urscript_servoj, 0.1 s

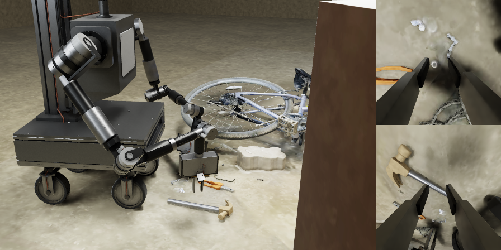R joints 131 -72 -136 -81 45 97 110, 410 -192 130, -3 10 -99, -94 -35 -1, 26. L joints -101 -78 150 -93 -36 79 62, 321 121 66, -21 -31 -93, -88 48 3, 29. Camera 535 -1711 970, -10 93 -34, 99 11 0
servoj([2.2793, -1.2634, -2.3730, -1.4098, 0.7892, 1.6970, 1.9249]) # right
rq_move(174) # right
servoj([-1.7647, -1.3623, 2.6260, -1.6168, -0.6232, 1.3731, 1.0763]) # left
rq_move(165) # left

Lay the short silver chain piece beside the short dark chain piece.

servoj([2.2787, -1.2594, -2.3704, -1.4047, 0.7909, 1.6976, 1.9257]) # right
rq_move(172) # right
servoj([-1.7638, -1.3653, 2.6351, -1.6209, -0.6616, 1.4203, 1.2910]) # left
rq_move(180) # left
